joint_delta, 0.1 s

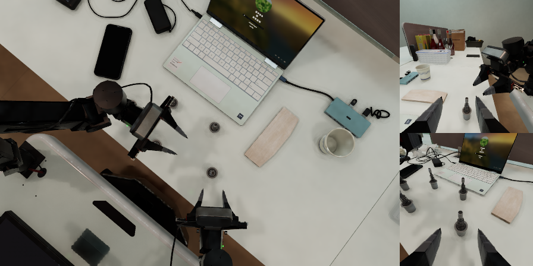R joints 17 57 6 32 -19 -7, 270 -173 101, 77 54 -33, 58 -82 0, 48. L joints -31 105 47 56 54 2, 312 -34 181, 11 -99 -1, -99 -11 1, 43. Camera 294 -110 889, 10 7 -99, 62 -78 0

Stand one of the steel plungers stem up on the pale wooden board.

R500500500500500500499 L492538539506530499499
